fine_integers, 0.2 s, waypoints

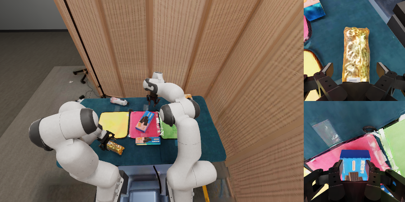R 624 -33 121, -31 15 -94, -44 -90 0, 44. L 248 290 43, -19 -49 -85, -92 38 -1, 85. Camera -116 -47 1087, 63 1 -78, 3 -100 0
62445,-3263,12074,-29446,6778,5284,4445,24768,29014,4333,14741,-22078,4317,8494

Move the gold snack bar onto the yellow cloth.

62245,-3268,12074,-29408,6877,5217,4500,24563,29209,3733,14756,-22330,4008,8494
